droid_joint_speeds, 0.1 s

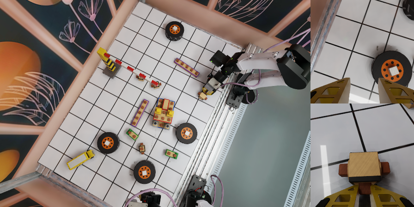R joints -15 74 16 -31 -51 -89, 159 -214 20, 20 74 -64, 97 -25 1, 13. L joints 18 55 51 -52 1 1, 237 382 182, 54 17 -83, 30 -95 0, 27. Camera 302 123 924, 8 -16 -98, -89 -46 0

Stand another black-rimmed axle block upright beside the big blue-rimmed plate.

[0.00, -0.10, 0.07, -0.22, -0.01, 0.07, 1.00, 0.00, 0.00, 0.00, 0.00, 0.00, 0.00, 0.70]
